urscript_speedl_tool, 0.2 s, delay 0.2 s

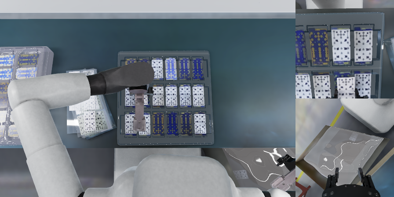R 502 1064 -71, -4 97 -24, -59 17 79, 49. L -25 1099 217, 2 100 0, -100 2 -2, 43. Camera 1137, 0 98 18, 100 0 0

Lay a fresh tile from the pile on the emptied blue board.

speedl(in_tool([-0.001, 0.003, -0.001, 0.00, 0.00, 0.00]), a=5) # right
rq_move(85) # right
speedl(in_tool([-0.002, -0.020, 0.015, 0.00, 0.00, 0.00]), a=5) # left
rq_move(126) # left
